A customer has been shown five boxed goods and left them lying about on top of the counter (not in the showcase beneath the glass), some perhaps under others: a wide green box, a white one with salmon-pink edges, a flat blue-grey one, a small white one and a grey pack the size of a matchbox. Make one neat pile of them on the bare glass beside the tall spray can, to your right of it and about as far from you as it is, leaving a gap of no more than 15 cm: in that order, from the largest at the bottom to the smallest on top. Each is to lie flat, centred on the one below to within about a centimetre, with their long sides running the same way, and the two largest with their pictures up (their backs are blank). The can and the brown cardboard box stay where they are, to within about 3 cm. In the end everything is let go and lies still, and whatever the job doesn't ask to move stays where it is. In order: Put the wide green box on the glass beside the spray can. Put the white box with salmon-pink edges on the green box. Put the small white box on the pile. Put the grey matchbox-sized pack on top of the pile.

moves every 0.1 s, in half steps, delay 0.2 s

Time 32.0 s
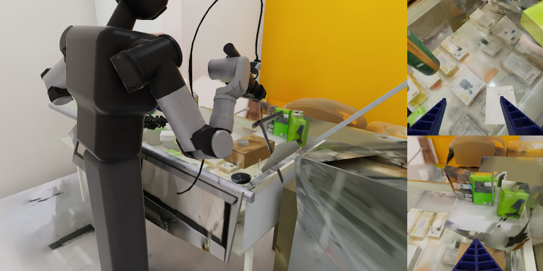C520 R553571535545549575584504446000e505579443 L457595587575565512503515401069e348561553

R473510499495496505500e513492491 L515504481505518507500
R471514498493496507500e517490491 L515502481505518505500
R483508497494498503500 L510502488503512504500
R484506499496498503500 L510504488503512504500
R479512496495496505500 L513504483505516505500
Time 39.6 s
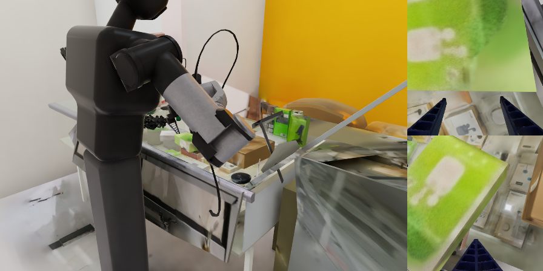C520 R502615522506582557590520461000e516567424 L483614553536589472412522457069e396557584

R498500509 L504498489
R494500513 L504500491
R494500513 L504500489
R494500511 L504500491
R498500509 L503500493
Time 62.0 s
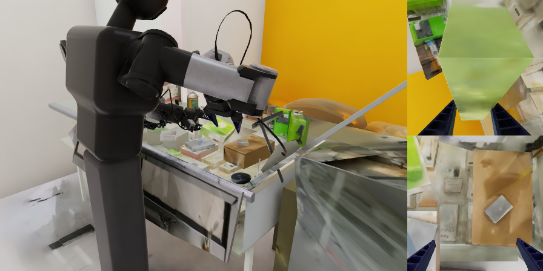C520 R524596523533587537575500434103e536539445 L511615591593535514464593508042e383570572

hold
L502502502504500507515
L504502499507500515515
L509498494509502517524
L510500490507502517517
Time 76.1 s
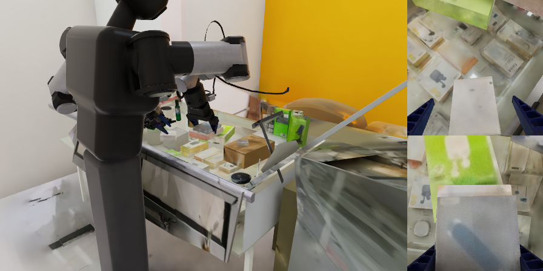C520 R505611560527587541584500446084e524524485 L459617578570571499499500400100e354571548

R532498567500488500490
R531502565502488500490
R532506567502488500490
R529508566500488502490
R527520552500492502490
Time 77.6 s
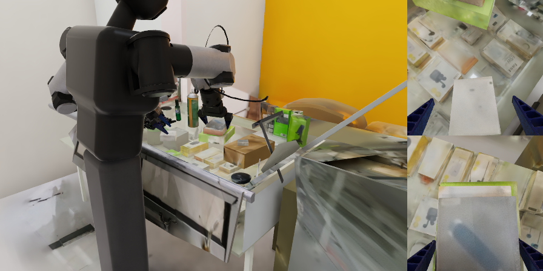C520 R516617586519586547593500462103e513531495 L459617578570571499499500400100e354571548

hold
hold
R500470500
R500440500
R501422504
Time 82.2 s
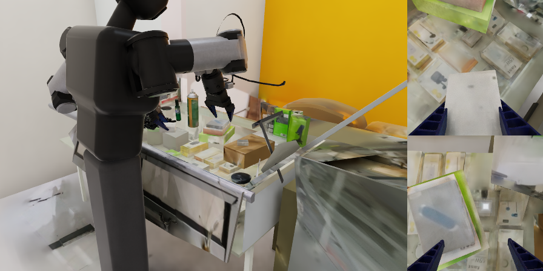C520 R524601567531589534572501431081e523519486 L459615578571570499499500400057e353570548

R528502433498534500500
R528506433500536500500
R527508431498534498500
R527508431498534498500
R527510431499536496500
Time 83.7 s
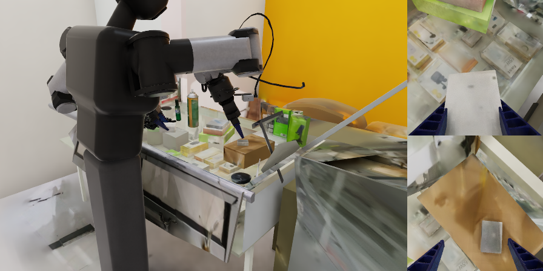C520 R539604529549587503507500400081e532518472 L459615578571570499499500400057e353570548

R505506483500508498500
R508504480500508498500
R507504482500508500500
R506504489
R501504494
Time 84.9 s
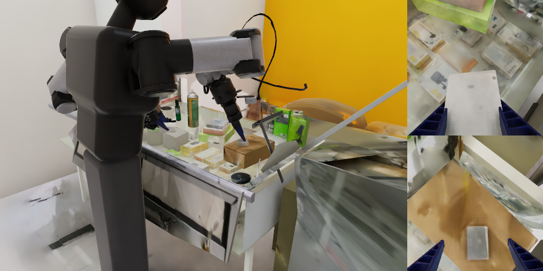C520 R541605525550587500498500400081e533519470 L459615578571570499499500400057e353570548

R500520498500498500476
R500540498500498500476
R498536498498500500487
R498520500
R501506504502500500460
R498502502502498500460
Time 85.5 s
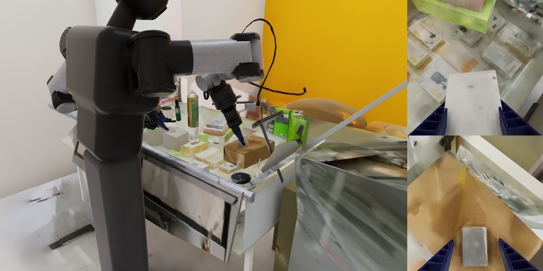C520 R541611524550587499498500400058e533521470 L459615578571570499499500400057e353570548

R498500502500498500460
R500500502500500500473
R500500502500500500473
R498500502500500500473
R500470508500496500490
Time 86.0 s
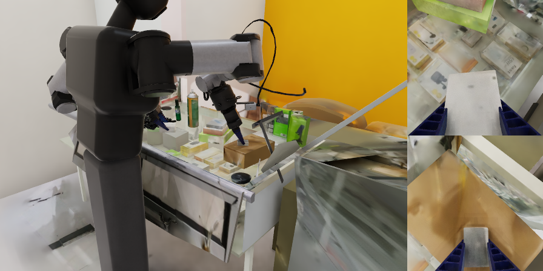C520 R541611524550587500499500400028e533521470 L459615578571570499499500400057e353570548

R499440515500492500490
R502446522502478498490
R502472520502466500490
R501486516500462500490
R503486516500462500490
R500488518500462500490
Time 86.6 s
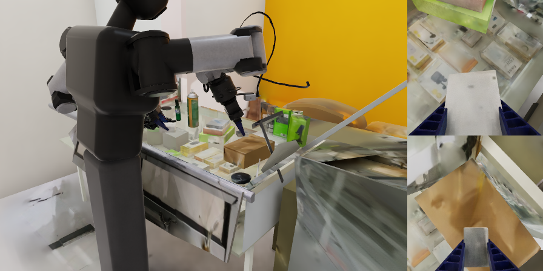C520 R541602528549587510521500402028e534516466 L459615578571570499499500400057e353570548

R503486516502462500490
R501486516502462500490
R503486516500462498490
R499488516500462500490
R501486516502462500490
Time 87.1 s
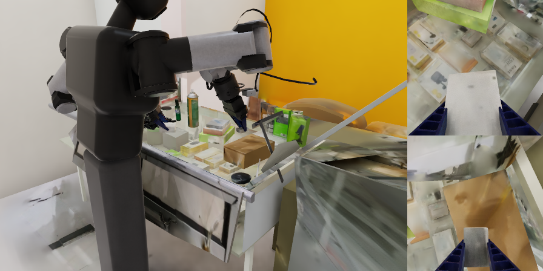C520 R541599533542587527555500416028e536513459 L459615578571570499499500400057e353570548

R501486516502462500490
R501488516500464500490
R501488516500464500490
R503486516500464500490
R505486515502464500490
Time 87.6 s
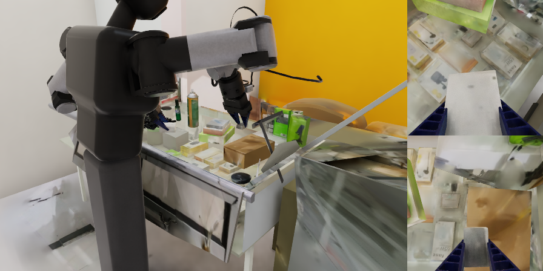C520 R540597537531587539579500438028e537511453 L459615578571570499499500400057e353570548

R505486517502464500490
R504492509500480500490
R505496503
hold
hold
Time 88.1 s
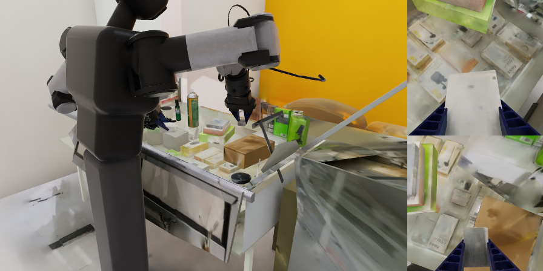C520 R541594540520587546592499461028e537509450 L459615578571570499499500400057e355571549

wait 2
L536476505501486504490
L573454510501474506490
L598434503502474502490
L595438504500472502490
L593438504500472502490
L591442505501474504490
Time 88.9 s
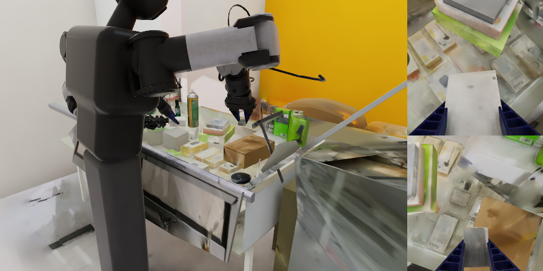C520 R541594540520587546592499461028e537509450 L475605581566574515522501402057e372576557

L566462503501482504490
L541480500500488502490
L527490501500490502490e535486522
L529490500500490500490e532482526
L525490505502490502490
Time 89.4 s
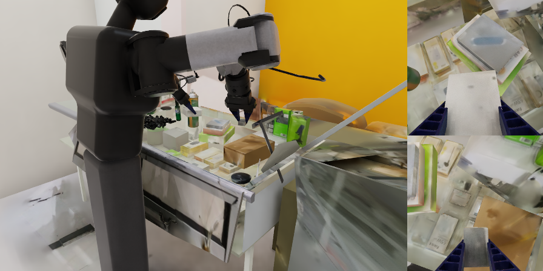C520 R541594540520587546592499461028e537509450 L490596582561575526539501408057e397578564

L523492502500492502490
L524492499500490502490
L525494501500486502490e538482515
L529496500500486500490e536478519
L527496505500488502490
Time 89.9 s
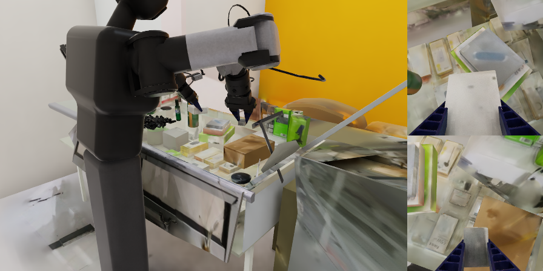C520 R541594540520587546592499461028e537509450 L496593583557575533548502413057e406575567

L523496502500490502490
L525498501500486500490
L525504501500484500490e537486503
L529504500500482502490e538482505
L524502506502486502490
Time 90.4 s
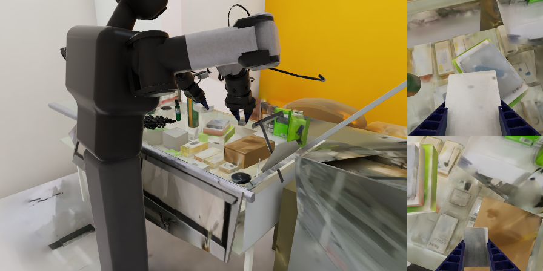C520 R541594540520587546592499461028e537509450 L502592584553575540558502419057e414572568

L524508499502484500490
L523514502502480498490
L526516499500480500490
L515510501500486500490e522488498
L514512499502486500490e520488500
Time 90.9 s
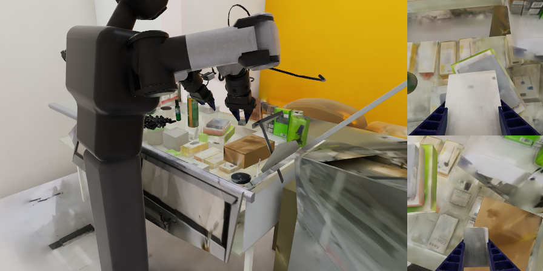C520 R541594540520587546592499461028e537509450 L509593585546573550572502431057e423570566

L517518505504482499490
L522522498502480498490
L514514499500486500490
L514514499500486500490
L517516503502480498490e527486491
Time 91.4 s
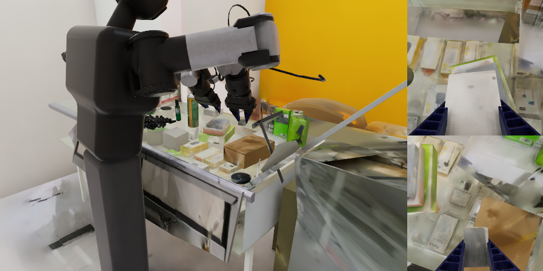C520 R541594540520587546592499461028e537509450 L513597585539572557582501442057e430568563

L520522500502480498490e533482490
L515512501502488500490
L508518498502494500490
L506524501502492500490
L506530499500492502490e510492498
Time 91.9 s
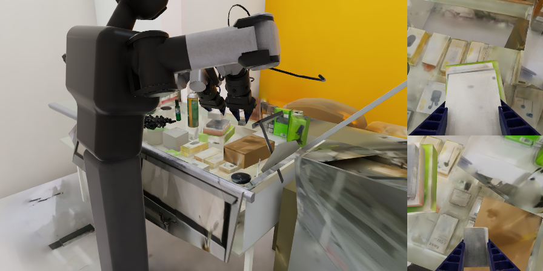C520 R541594540520587546592499461028e537509450 L517600586533570563589499454057e436566561

L504524499e505488507
L501516504
L498512500
L498510500
L498506500500500500523
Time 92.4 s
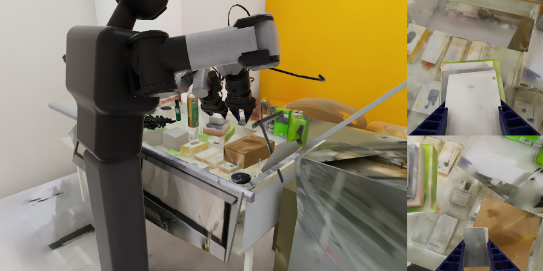C520 R541594540520587546592499461028e537509450 L518605586531570564590500457057e437565561

L498504500500500500523e500494508
L498502500500500500520e500492508
hold
hold
hold
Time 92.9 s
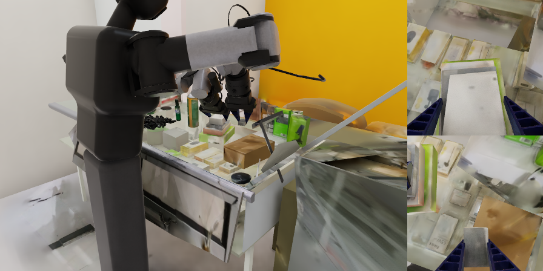C520 R541594540520587546592499461028e537509450 L518605586531570564590499457079e437564562

hold
L498462498500502500512
L494420499500502500512
L482416503502516498507
L466440503500528498500
L450462506500532500500e429490565
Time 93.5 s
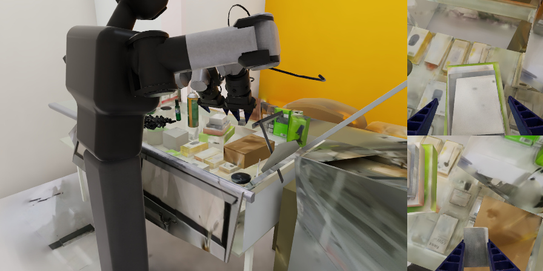C520 R541594540520587546592499461028e537509450 L516594586534570562588500452090e434561566

L449464502500534498500e421484564
L448464504502536500500
L447464502502536498500
L447466502500536498500
L446466505500536500500e399456548
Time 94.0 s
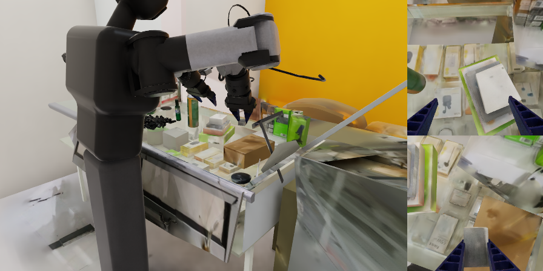C520 R541594540520587546592499461028e537509450 L503585587552570549568500427090e415557580

L446464507500534498500e394446543
L444464507502534500500
L444466505502534500500
L446464507502534498500
L444466507500534500500
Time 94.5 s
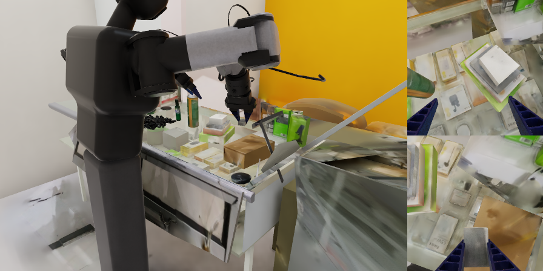C520 R541594540520587546592499461028e537509450 L489577587565571528540500408090e390547588

L445466509500534500500
L467480510500516498500
L488494511
L500500500
hold
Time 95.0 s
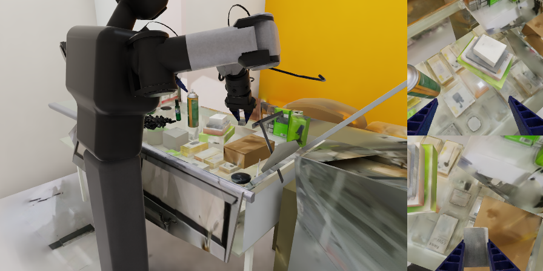C520 R541594540520587546592499461028e537509450 L479571588570570514520500402090e371537587

hold
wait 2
R487500527
R474500554
R463500569
R480500543
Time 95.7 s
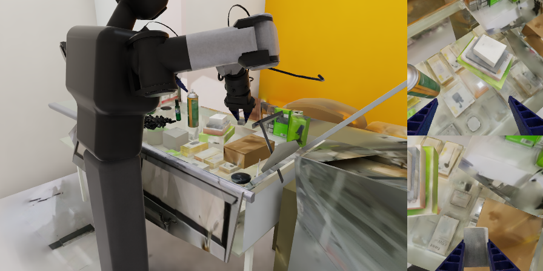C520 R538594545519587546592500461028e537510454 L480571588570570514520500402090e371537587

R479502541
R474502554
R462500567
R479500541
R479502541
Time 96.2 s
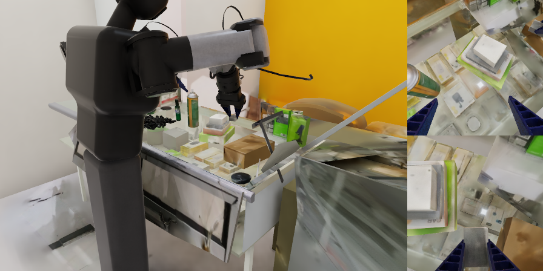C520 R532594557520587546592500461028e534512467 L480571588570570514520500402090e371537587

R472502554
R462500567
R479500541
R479500541
R474502554
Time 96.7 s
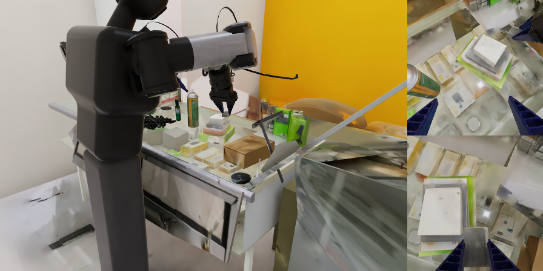C520 R525595570519587546592500461028e527514480 L480571588570570514520500402090e371537587

R462502567
R479500541
R485512529
R486526533
R484528523
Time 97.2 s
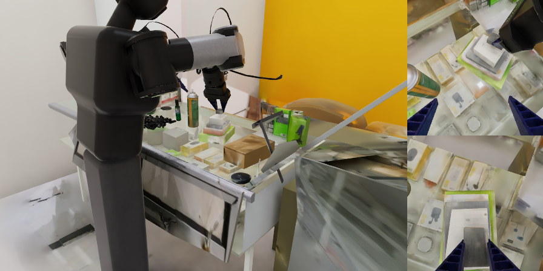C520 R520595583520587546592499461028e519517491 L480571588570570514520500402090e371537587

R497522505
R502514498
R496512499
R496508499500500502520
R498506498500500502520
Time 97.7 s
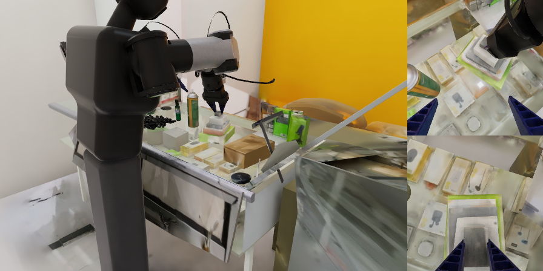C520 R518599586520587546592500461028e516520494 L480571588570570514520500402090e371537587

R500504498500500500517
hold
R498504498
R498504498
hold
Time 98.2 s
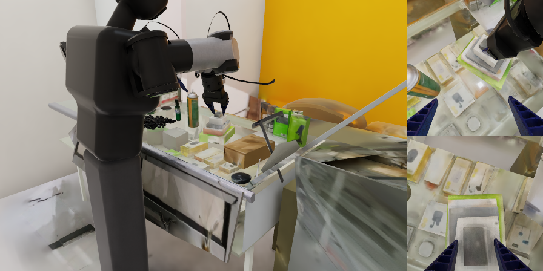C520 R518600586519587546592500461047e516519494 L480571588570570514520500402090e371537587

R497460494500500500540
R494418489500500500540
R483396475502500500530
R471408457500500500510
R478448470
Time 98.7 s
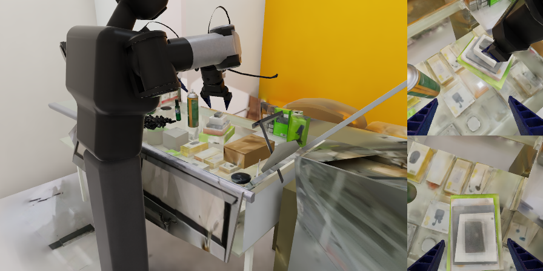C520 R516587582520587546592500460087e518514492 L480571588570570514520500402090e371537587

R491482494
hold
hold
hold
hold
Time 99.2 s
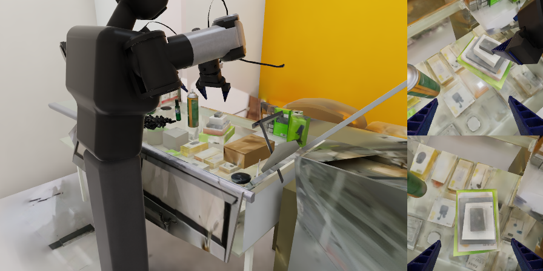C520 R513581579519587546592500461089e520508488 L480571588570570514520500402090e371537587

hold
hold
hold
hold
hold
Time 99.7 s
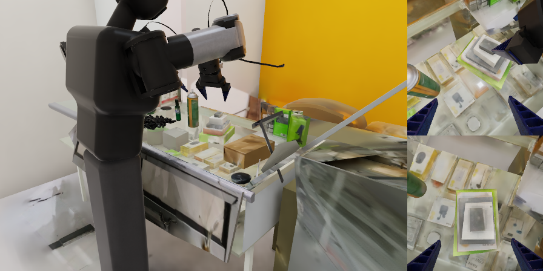C520 R514581579519587546592500461089e520508488 L480571588570570514520500402090e371537587

hold
hold
hold
hold
hold
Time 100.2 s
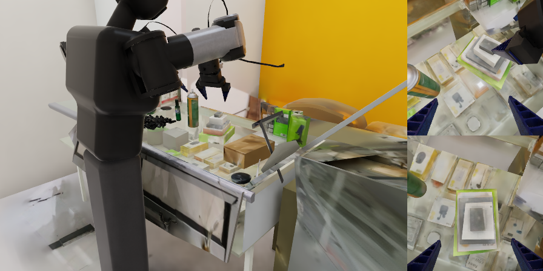C520 R513581579519587546592500461089e520508489 L480571588570570514520500402090e371537587

done
